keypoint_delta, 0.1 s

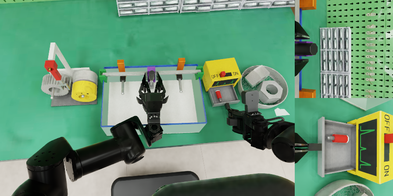R 349 843 319, -10 77 63, 99 0 15, 3. L 17 687 404, -3 3 100, 100 -1 3, 35. Camera 862, 0 91 42, 100 0 0

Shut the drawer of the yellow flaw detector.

R495497528504498503495499501 L500499501505500500496500499
